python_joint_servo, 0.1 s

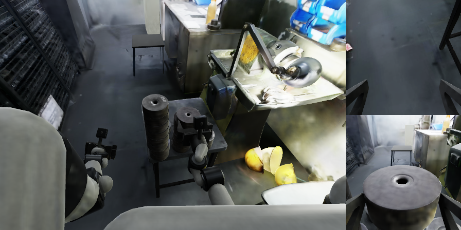R joints 31 4 -19 -117 -14 0 3, 535 -43 234, 99 17 -1, 17 -99 1, 89. L joints -12 4 26 -41 -23 -1 -15, 577 361 -1, 75 10 -66, -2 -98 -18, 89. Torso joints 553. Base. Camera 64 58 723, 72 -5 -69, -3 -100 4
right.servo_j([0.536, 0.065, -0.332, -2.039, -0.243, -0.002, 0.045])
right.gripper.move(0.089)
left.servo_j([-0.201, 0.062, 0.457, -0.715, -0.403, -0.021, -0.259])
left.gripper.move(0.089)
torso.move(0.553)
base.move(0.000, 0.000, 0.000)

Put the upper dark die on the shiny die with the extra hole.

right.servo_j([0.546, 0.072, -0.335, -2.055, -0.244, -0.010, 0.049])
right.gripper.move(0.090)
